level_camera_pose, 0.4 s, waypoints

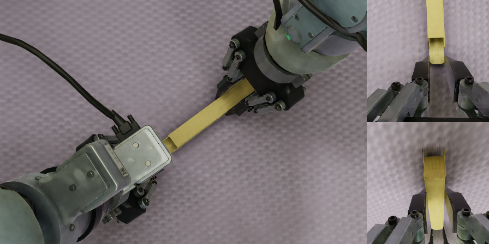R 49 695 87, -34 91 -24, 58 0 -81, 20. L -33 691 27, 39 88 27, 57 0 -82, 17. Camera 706, 0 100 9, 100 0 0
R512674272466591476558500419020 L492673257539588527557500418017

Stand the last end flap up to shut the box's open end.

R512674272466591475558499419017 L494668258538588527557500418015
